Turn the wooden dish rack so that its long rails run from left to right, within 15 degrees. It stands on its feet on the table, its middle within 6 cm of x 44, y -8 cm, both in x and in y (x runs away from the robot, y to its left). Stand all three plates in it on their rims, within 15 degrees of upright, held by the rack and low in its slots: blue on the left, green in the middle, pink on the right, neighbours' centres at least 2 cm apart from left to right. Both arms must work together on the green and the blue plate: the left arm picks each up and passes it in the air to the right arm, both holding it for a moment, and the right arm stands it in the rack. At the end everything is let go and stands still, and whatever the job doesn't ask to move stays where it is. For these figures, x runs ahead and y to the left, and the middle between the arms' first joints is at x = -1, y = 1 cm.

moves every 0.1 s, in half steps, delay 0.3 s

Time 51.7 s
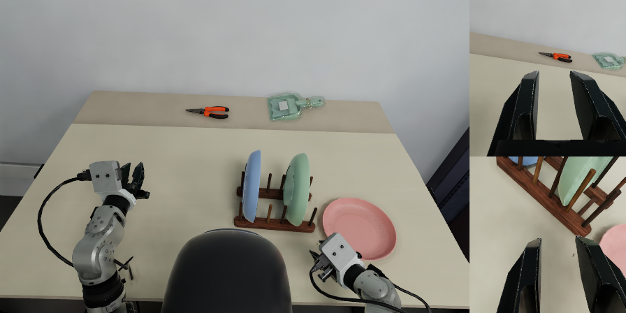C545 R550662339458547578575470559026e568649259 L448628369508505600597478493025e450655293

R545508510495508482500
R540506508497508484500
R538504508497508486500
R536504508497508486500
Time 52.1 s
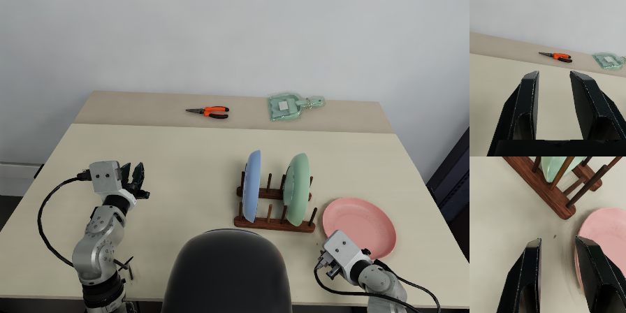C545 R558665341468556576571460558026e571646261 L448628369508505600597478493025e450655293

R539502510497508484500
R536502508497508486500
R532500504499506490500
R528498503500506494500
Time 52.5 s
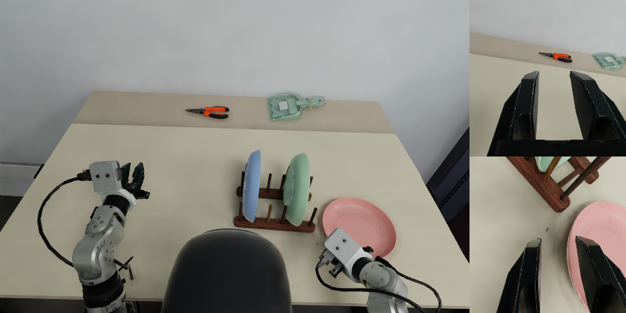C545 R560666342472559576569457559026e572645262 L448628369508505600597478493025e450655293

R524496503502506494500
R524496501502506494500
R524496501502506494500
R522496501502506494500
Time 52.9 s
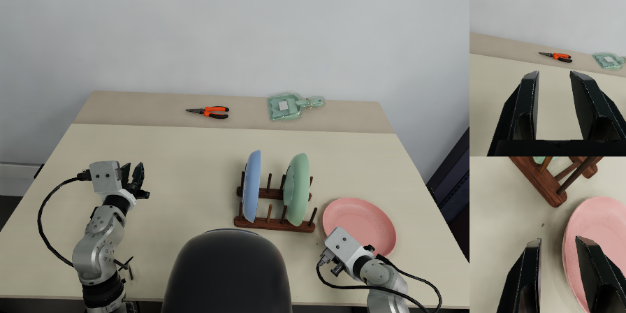C545 R562666342474561575568456559026e573645263 L448628369508505600597478493025e450655293

R518496501502504496500
R514496501
R508498502
hold
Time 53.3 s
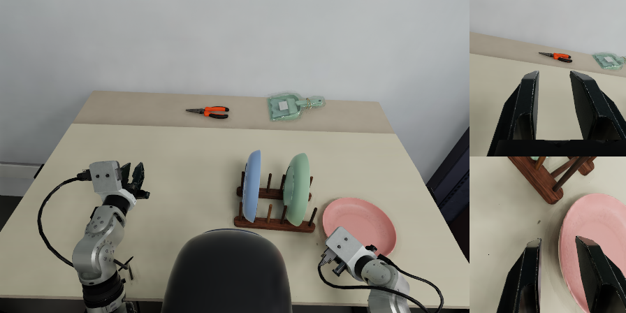C545 R563666342476561576568455558026e573645263 L448628369508505600597478493025e450655293

hold
hold
R505524512
R507544522502500502500
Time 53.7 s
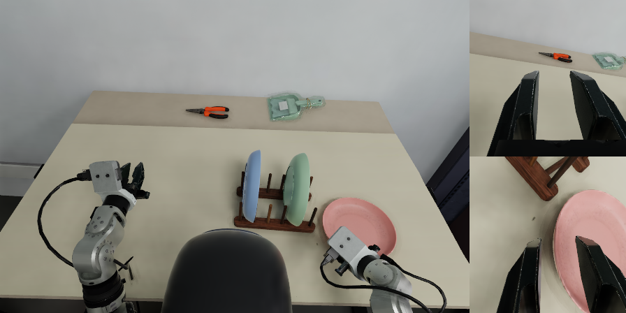C545 R565666343478561576568454557026e573645263 L448628369508505600597478493025e450655293

R507550524504500502500
R503544522
R503536520
R501530518
R501526514
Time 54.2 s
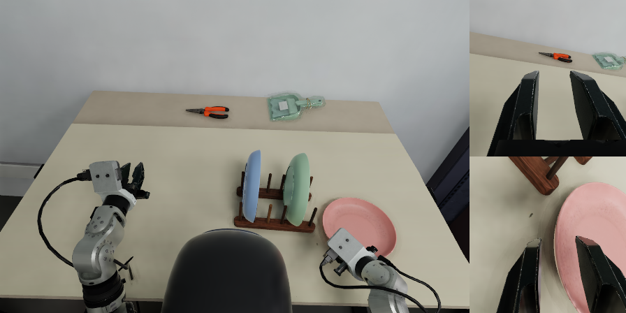C545 R566671345478560577569454556026e572646264 L448628369508505600597478493025e450655293

R499520512
R497516512
R497514510
R497514510
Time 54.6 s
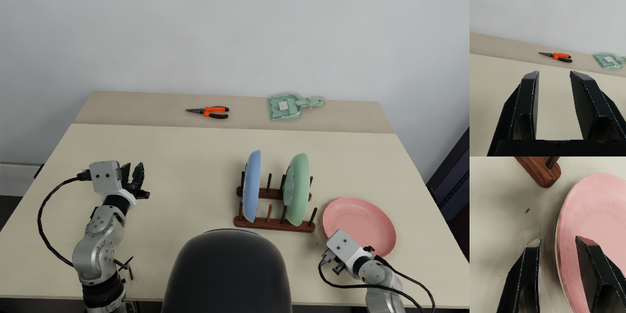C545 R567677348478560577568453556026e570647267 L448628369508505600597478493025e450655293

R497516510
R494510508
R494504506
R494504502
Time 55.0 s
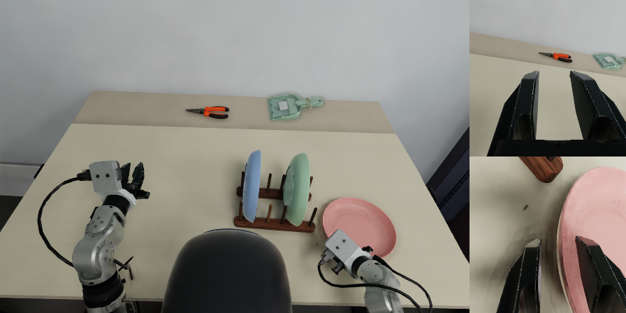C545 R568680350478560577568453556026e570648268 L448628369508505600597478493025e450655293

R494504500
R494504500
R494504500
R494504500
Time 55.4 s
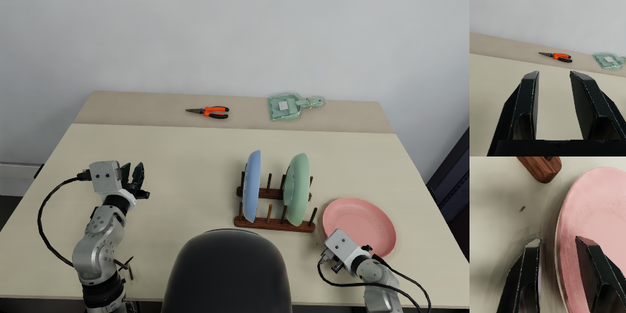C545 R568680351478559577568452556026e570648269 L448628369508505600597478493025e450655293

R496504498
R496504498
R496502498
R498502498
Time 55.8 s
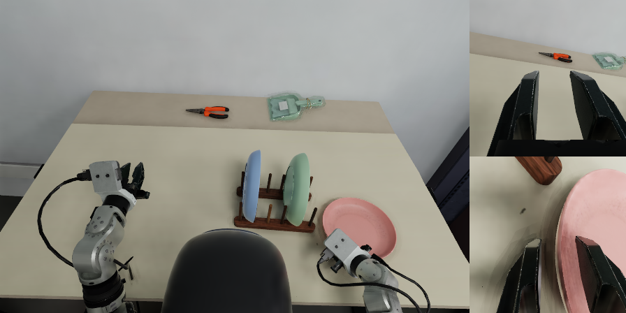C545 R568680351478559578568452556026e569648269 L448628369508505600597478493025e450655293

R498502498
hold
R500502498500500500474
R500502498500500500474
R502498500502500500488
R500502498498500500494
R500502498498500500494
R500502498500500500494
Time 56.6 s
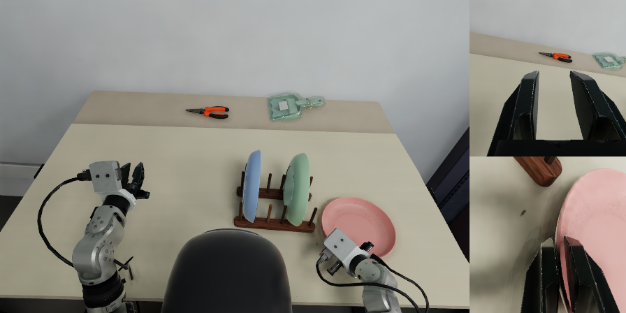C545 R567680351478559578568452555007e569648269 L448628369508505600597478493025e450655293

R500468498500500504494
R500432500500500508494
R498408508505500524494
R497392518514500535494
R497400522516500543494
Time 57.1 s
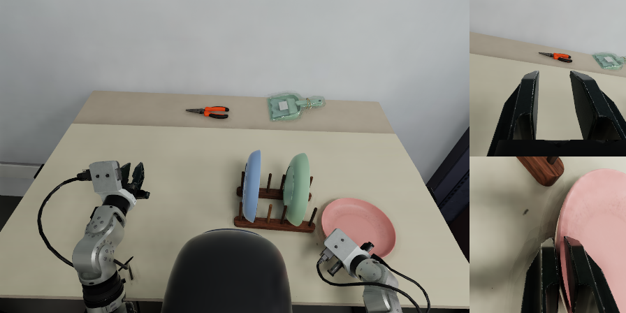C545 R567679350476561576569455557007e570648269 L448628369508505600597478493025e450655293

R497408522516500543494
R499418522514500545494
R501422520514502545494
R501424518514502545494
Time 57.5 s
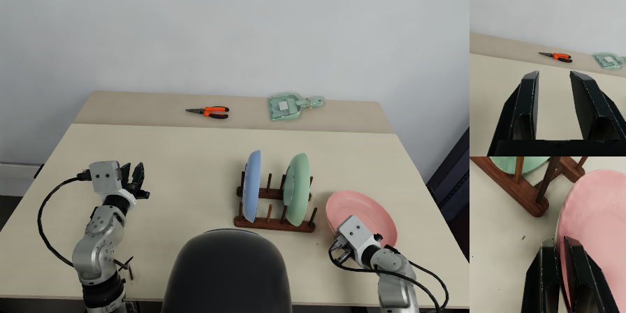C545 R566666351464553576576470557007e572646271 L448628369508505600597478493025e450655293

R501424518514502545494
R501424518514500545494
R501424518514500547494
R499424516512500547494
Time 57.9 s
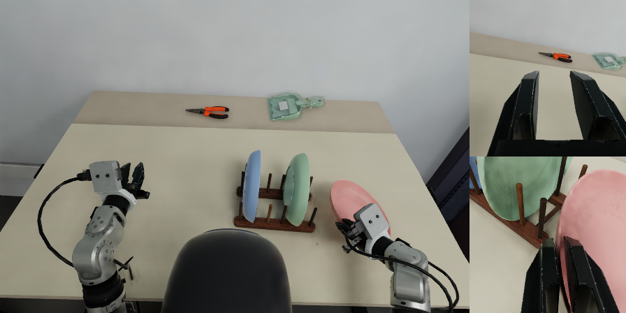C545 R565656353451538578582490556007e572645274 L448628369508505600597478493025e450655293

R499424516512502547494
R499424516512500545494
R499424514512500545494
R501424514512500545494
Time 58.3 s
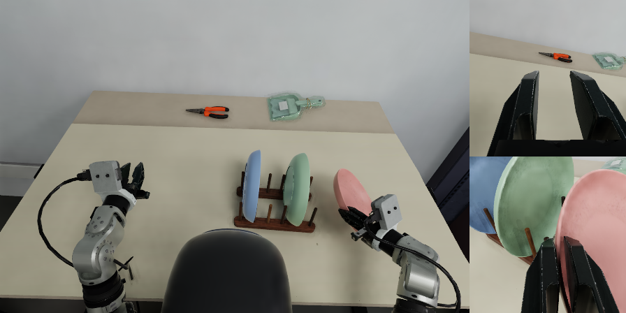C545 R564646355443520580582511556007e571645278 L448628369508505600597478493025e450655293

R499426514512500547494
R499430514512500547494
R499434512512500547494
R499444512512500545494
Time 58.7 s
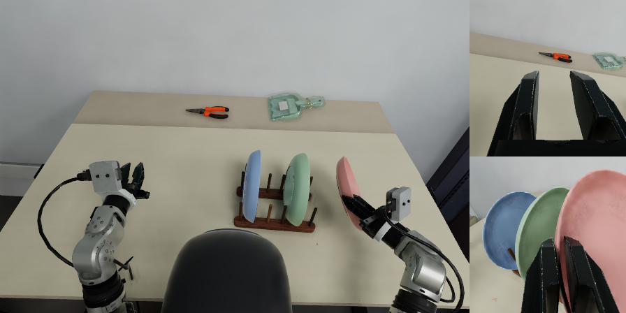C545 R564635357440500580576532557007e570644282 L448628369508505600597478493025e450655293

R499448512512500545494
R499456512512500545494
R499460512512500545494
R499466512512500543494
